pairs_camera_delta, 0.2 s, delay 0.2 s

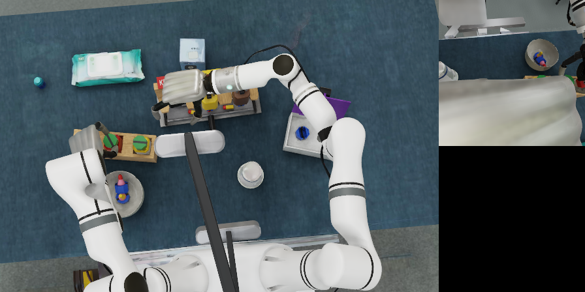R -105 -69 1358, -18 81 56, -98 -14 -11, 75, tips -22 82 134, -31 150 145, -32 81 87, -42 81 67, -56 83 54. L -294 -13 1478, 48 -11 87, -49 -86 16, 35, tips -3 93 122, 13 128 146, 18 80 84, 35 78 77, 50 82 63. Camera 1569, 0 -19 -98

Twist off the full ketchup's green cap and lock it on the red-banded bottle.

R: position x=+0 y=+0 z=+0 grip=+5 index index_x=+0 index_y=+0 index_z=+0 | L: position x=+1 y=+1 z=+0 rotation rx=-0.5 ry=-3.1 rz=-17.0 grip=-35 thumb thumb_x=+0 thumb_y=+0 thumb_z=+1 index index_x=+0 index_y=+0 index_z=+0
